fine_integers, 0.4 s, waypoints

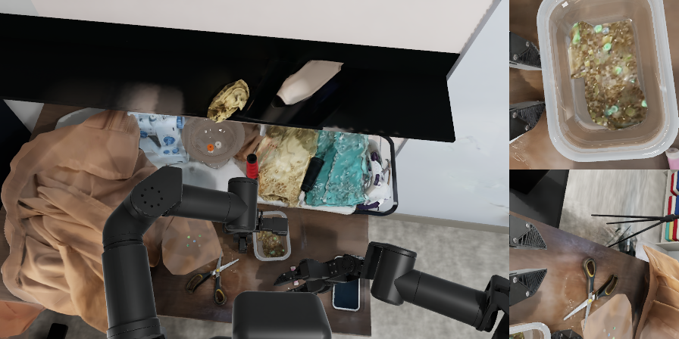R 245 -31 120, -17 69 -70, 97 23 -1, 24. L 397 86 12, 2 0 -100, -100 -5 -2, 40. Camera -2 40 1281, 46 3 -89, 10 -99 2
24507,-3134,12014,-15156,-19186,-6267,2431,39699,8576,1159,-22659,21587,-183,4044

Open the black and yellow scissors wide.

24495,-3125,12023,-15129,-19185,-6269,2463,39554,8604,2371,-22651,21578,-151,4026
